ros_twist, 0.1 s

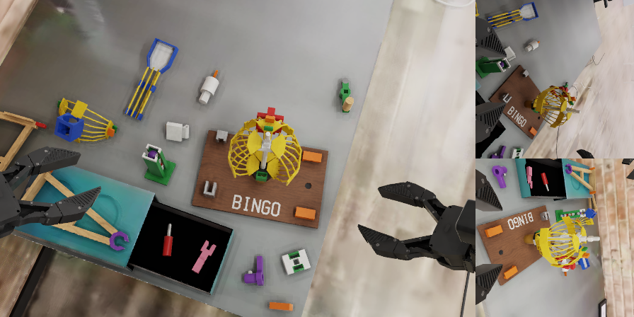R 351 -189 180, 44 69 -57, 84 -54 -1, 72. L 389 277 273, 46 -68 -57, -83 -55 -1, 62. Camera 154 42 1013, 33 0 -94, -1 -100 0

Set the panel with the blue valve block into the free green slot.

right_twist: {linear: {x: 0.000, y: 0.000, z: 0.000}, angular: {x: 0.00, y: 0.00, z: 0.00}}
right_gripper: {position: 0.072}
left_twist: {linear: {x: 0.049, y: 0.075, z: -0.055}, angular: {x: -0.04, y: 0.17, z: 0.09}}
left_gripper: {position: 0.062}
